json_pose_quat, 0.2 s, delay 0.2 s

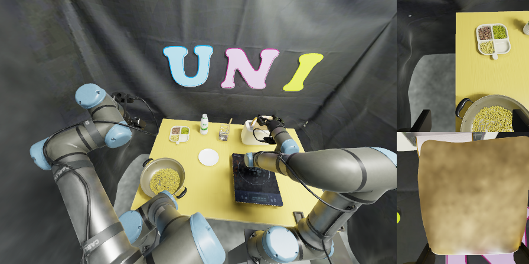R 648 -346 326, 97 13 -19, -12 99 5, 85. L 375 365 420, 47 -1 -88, -2 -100 0, 88. Camera -119 25 962, 67 4 -74, 9 -100 2
{"right": {"position": [0.648, -0.346, 0.326], "rotation": [0.634, -0.030, 0.771, 0.057], "gripper": 0.085}, "left": {"position": [0.375, 0.365, 0.420], "rotation": [0.002, 0.970, -0.008, 0.243], "gripper": 0.088}}

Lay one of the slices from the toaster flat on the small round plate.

{"right": {"position": [0.572, -0.311, 0.382], "rotation": [0.567, -0.032, 0.818, 0.089], "gripper": 0.075}}
